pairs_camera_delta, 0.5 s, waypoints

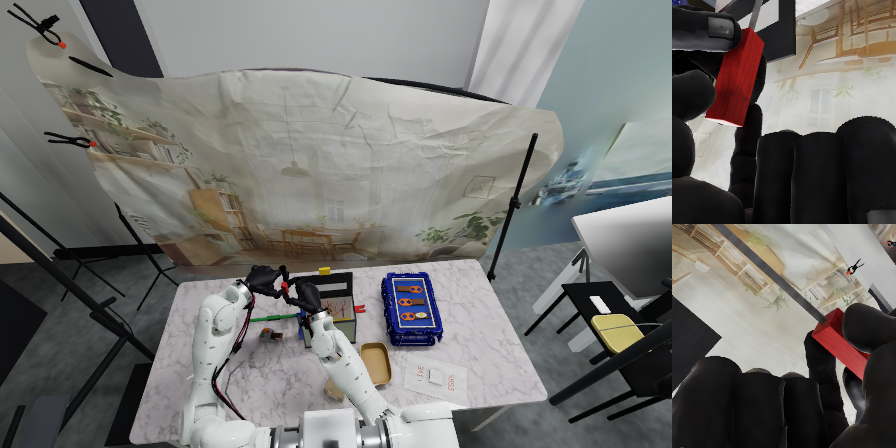R -181 239 1097, -99 -13 5, -14 76 -63, 15, tips -10 -145 194, -1 -159 185, -30 -137 94, -13 -136 82, 2 -128 80. L -184 218 1068, 68 53 51, 13 -77 62, 28, tips -33 149 186, -23 175 182, -29 139 86, -18 136 76, 1 131 70. Camera 1337, -2 -70 -71

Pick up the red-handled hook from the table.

R: position x=+7 y=-2 z=-5 rotation rx=-0.9 ry=+8.7 rz=-7.3 grip=-15 thumb thumb_x=+0 thumb_y=+0 thumb_z=+0 index index_x=+0 index_y=+0 index_z=+0 | L: position x=-1 y=-4 z=-6 rotation rx=+3.9 ry=-20.8 rz=+16.8 grip=+4 thumb thumb_x=+1 thumb_y=+1 thumb_z=+0 index index_x=+1 index_y=-1 index_z=+0 little little_x=+0 little_y=+0 little_z=+0
